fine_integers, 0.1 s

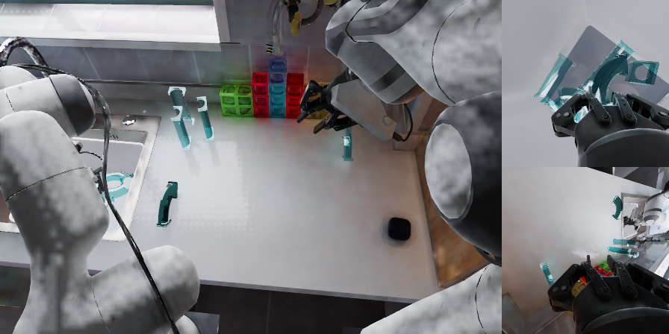R 465 -41 400, -2 57 -82, 18 81 56, 43. L 407 589 32, -11 -25 -96, -58 80 -14, 38. Camera -106 -12 1117, 53 11 -84, 10 -99 -6
46451,-4082,40011,-2502,-29242,-9079,4316,40744,58943,3226,8860,-28108,3070,3828

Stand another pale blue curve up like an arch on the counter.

45133,-1434,38887,-2402,-29222,-8692,4298,40619,56103,8126,9046,-28284,2694,0
